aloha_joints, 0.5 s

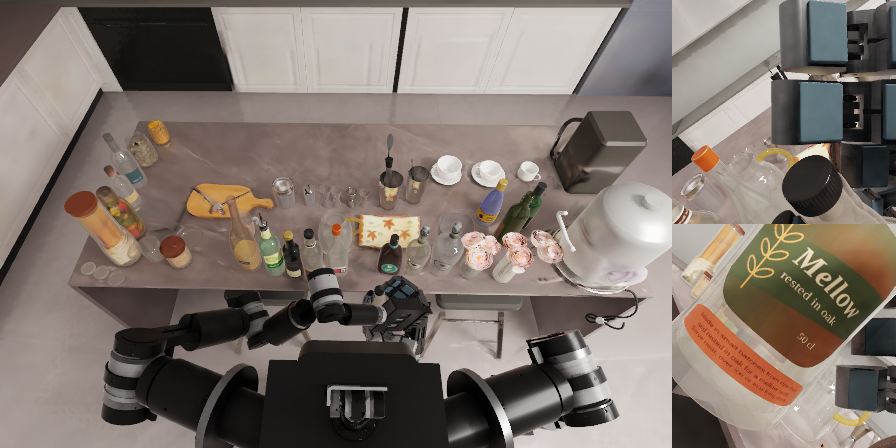R joints 101 -87 -146 -35 67 -100 20, 298 -84 206, 33 91 -26, -93 36 7, 45, tips -113 -43 143, -130 -136 126, -91 -139 131, -58 -144 123. L joints -123 -103 -43 100 -13 -89 -100, 314 -80 321, 89 42 -18, 42 -91 -5, 0, tips -115 71 126, -107 108 116, -53 85 95, -32 104 89. Camera -153 16 1364, 55 2 -83, 2 -100 -1
[-2.145, -1.806, -0.742, 1.747, -0.232, -1.551, -1.751, 0.00, -0.115, 0.071, 0.126, -0.107, 0.108, 0.116, -0.053, 0.085, 0.095, -0.032, 0.104, 0.089, 1.757, -1.519, -2.541, -0.607, 1.166, -1.752, 0.341, 0.39, -0.113, -0.043, 0.143, -0.130, -0.136, 0.126, -0.091, -0.139, 0.131, -0.058, -0.144, 0.123]

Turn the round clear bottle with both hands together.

[-2.171, -1.793, -0.717, 1.740, -0.250, -1.544, -1.785, 0.00, -0.115, 0.071, 0.126, -0.107, 0.108, 0.115, -0.053, 0.085, 0.095, -0.032, 0.104, 0.089, 1.758, -1.509, -2.541, -0.622, 1.164, -1.739, 0.337, 0.36, -0.112, -0.043, 0.143, -0.130, -0.136, 0.126, -0.091, -0.139, 0.131, -0.057, -0.142, 0.122]
